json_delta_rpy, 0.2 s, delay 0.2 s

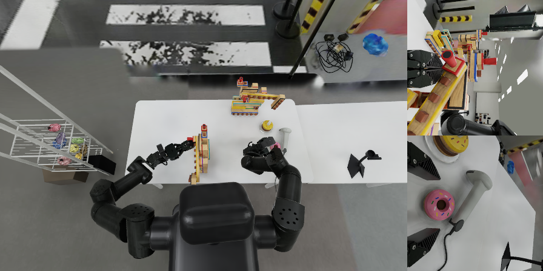R 470 -441 41, 29 -76 -59, -94 -35 0, 89. L 440 68 255, 42 -91 0, -91 -42 0, 0. Camera 47 22 1337, 37 0 -93, -2 -100 -1

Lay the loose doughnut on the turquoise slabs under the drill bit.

{"right": {"position": {"x": 3.0, "y": -8.3, "z": -6.4}, "grip": 0.85}}
